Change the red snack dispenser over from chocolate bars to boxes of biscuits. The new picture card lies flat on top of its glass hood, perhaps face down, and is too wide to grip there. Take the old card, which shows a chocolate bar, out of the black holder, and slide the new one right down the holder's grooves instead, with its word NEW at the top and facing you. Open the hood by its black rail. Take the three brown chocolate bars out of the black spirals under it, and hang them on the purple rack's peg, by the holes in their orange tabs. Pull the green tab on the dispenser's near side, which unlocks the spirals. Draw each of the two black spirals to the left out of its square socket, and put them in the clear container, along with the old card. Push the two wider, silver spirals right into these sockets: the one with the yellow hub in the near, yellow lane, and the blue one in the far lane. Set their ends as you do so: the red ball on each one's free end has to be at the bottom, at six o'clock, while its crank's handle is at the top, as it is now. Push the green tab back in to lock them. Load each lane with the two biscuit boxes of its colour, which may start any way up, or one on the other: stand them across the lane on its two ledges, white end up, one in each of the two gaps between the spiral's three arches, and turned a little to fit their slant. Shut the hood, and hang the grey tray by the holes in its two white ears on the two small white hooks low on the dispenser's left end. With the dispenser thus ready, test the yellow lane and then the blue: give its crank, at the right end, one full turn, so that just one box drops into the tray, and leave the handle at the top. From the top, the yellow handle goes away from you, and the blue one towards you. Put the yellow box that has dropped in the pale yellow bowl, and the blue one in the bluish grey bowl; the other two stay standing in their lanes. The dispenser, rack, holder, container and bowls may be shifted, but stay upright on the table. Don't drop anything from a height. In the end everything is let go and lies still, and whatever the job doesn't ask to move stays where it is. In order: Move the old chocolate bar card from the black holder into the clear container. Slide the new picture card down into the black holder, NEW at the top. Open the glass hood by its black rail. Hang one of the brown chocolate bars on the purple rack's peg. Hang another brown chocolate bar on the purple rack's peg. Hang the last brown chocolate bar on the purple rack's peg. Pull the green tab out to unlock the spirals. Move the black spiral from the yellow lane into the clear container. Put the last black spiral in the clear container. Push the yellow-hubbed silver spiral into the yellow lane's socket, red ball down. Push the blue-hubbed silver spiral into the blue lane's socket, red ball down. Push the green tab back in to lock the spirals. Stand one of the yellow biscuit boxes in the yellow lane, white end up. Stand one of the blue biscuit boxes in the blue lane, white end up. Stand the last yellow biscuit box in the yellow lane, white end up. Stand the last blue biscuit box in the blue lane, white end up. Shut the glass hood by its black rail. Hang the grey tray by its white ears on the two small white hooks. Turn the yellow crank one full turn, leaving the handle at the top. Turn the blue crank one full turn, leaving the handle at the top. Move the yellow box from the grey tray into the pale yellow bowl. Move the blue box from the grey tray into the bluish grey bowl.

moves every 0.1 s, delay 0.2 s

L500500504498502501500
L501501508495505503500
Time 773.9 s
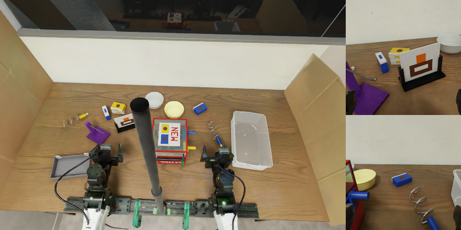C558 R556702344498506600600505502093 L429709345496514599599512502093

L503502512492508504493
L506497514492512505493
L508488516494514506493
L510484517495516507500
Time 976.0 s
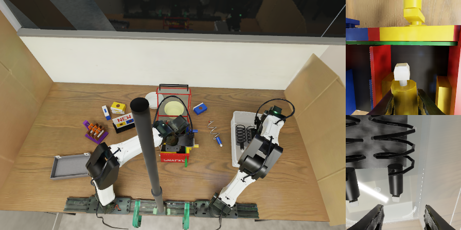C558 R620728356515599498598485485039 L508719350523595523498524403022

L499495500
L500495499
L500495499
L500495500
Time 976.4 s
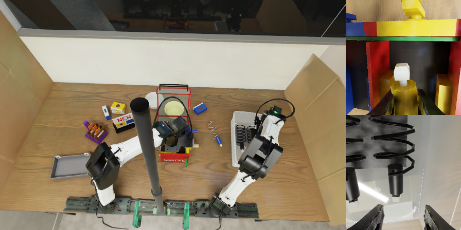C558 R620728356515599498598485485039 L507720350521595524499524403022

L501495500
L500497500
L500498500500500500480
L500499500500500500481
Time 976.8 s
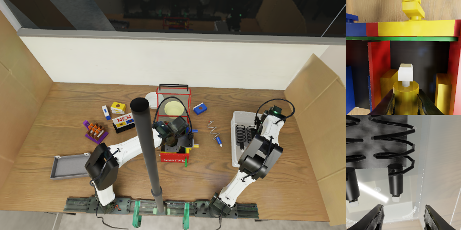C558 R620728356515599498598485485039 L507719350522594524499525403020

L500500500500500500481
L500499500
L502502500495500501490
L503505500490500501490
L508507502488500500490
L512512504486500499490
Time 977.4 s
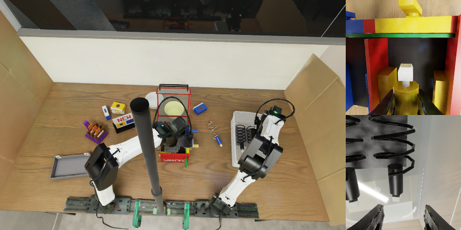C558 R620728356515599498598485485039 L506719348520596521498522402020

L508520504489500499490
L507522504493500499490
L506521503495500499490
L503523501495500500490
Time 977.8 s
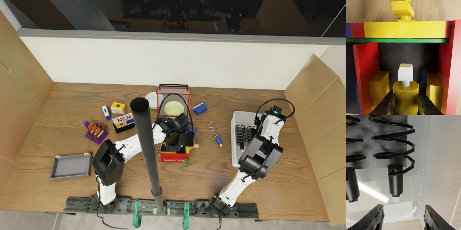C558 R620728356515599498598485485039 L509721349521597513498514401020

L500526500495500501490
L499527498495500502490
L498524498495500502490
L501521499495500502490
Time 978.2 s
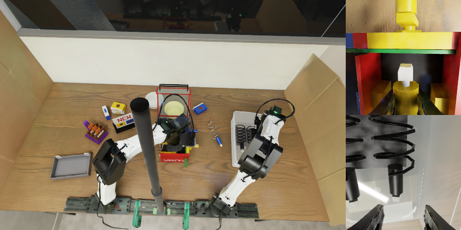C558 R620728356515599498598485485039 L510724349522597513498514401020

L504519499495500502490
L506518499495500502490
L506515500496500501490
L505512501497500501490
